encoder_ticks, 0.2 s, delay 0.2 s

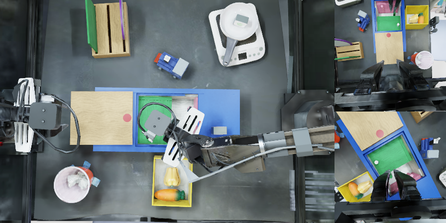R joints 10 8 14 -23 48 52, -21 -13 117, 23 38 -89, 88 -48 2, 10. L joints 2 -44 41 0 64 2, 8 240 225, 0 -48 -88, -100 2 -1, 35. Camera -17 -1 848, 6 -1 -100, 0 -100 1
2156,2140,2210,1782,2597,2641,10,2070,1545,2514,2046,2778,2076,35

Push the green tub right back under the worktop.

2033,2074,2331,2048,2458,2063,0,2070,1566,2515,2042,2775,2076,34
